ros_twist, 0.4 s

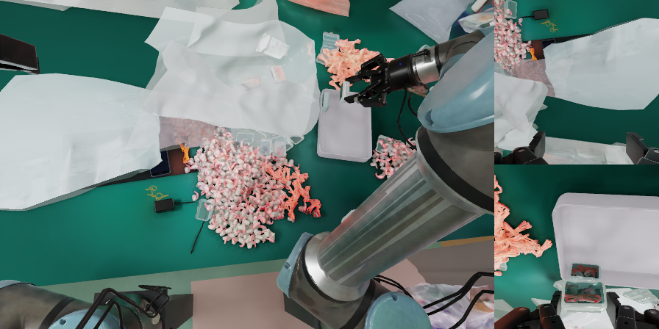R 558 -316 92, 19 65 -73, -98 18 -9, 54. L 373 313 432, 48 1 -88, -1 100 1, 88. Camera 90 11 771, 36 -5 -93, -5 -100 4

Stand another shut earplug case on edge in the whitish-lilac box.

right_twist: {linear: {x: -0.001, y: 0.000, z: -0.002}, angular: {x: 0.00, y: 0.00, z: -0.01}}
right_gripper: {position: 0.014}
left_twist: {linear: {x: 0.000, y: 0.000, z: 0.000}, angular: {x: 0.00, y: 0.00, z: 0.00}}
left_gripper: {position: 0.088}
